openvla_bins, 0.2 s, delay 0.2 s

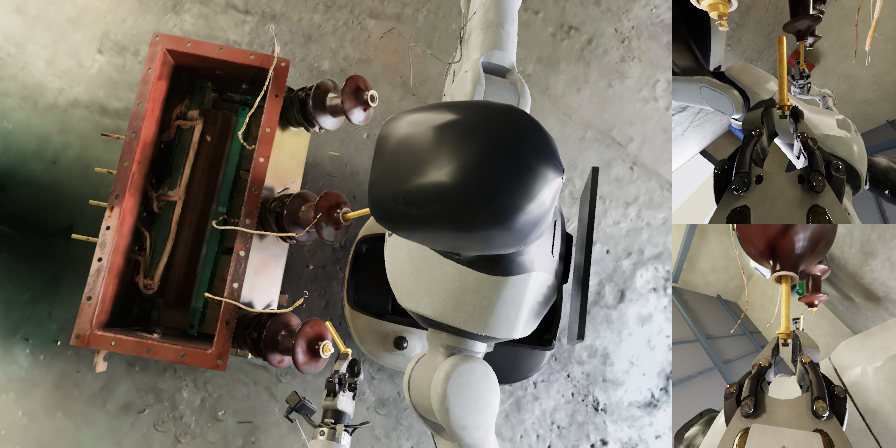R 104 -42 1236, -74 66 9, 57 55 60, 16. L 22 290 1122, 19 -80 57, -48 -58 -66, 16. Camera 2134, 0 -17 -99

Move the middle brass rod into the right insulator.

141 102 125 140 127 123 0 125 101 125 110 120 157 0
